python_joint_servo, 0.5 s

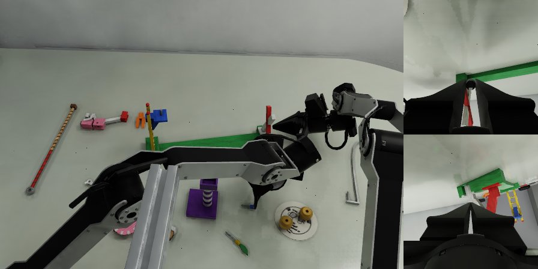R joints -8 149 111 -42 -65 -63, 515 -199 47, 19 88 -43, -91 33 26, 0. L joints -60 142 113 -36 -36 -45, 364 -146 64, 68 -2 -73, 10 99 7, 12. Camera -122 -37 708, 66 5 -75, 8 -100 0
right.servo_j([-0.132, 2.608, 1.932, -0.726, -1.130, -1.091])
right.gripper.move(0.000)
left.servo_j([-1.054, 2.471, 1.975, -0.630, -0.630, -0.779])
left.gripper.move(0.012)

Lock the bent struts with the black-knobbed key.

right.servo_j([-0.110, 2.579, 1.868, -0.647, -1.126, -1.042])
left.servo_j([-0.899, 2.311, 1.690, -0.229, -0.330, -0.352])
left.gripper.move(0.000)
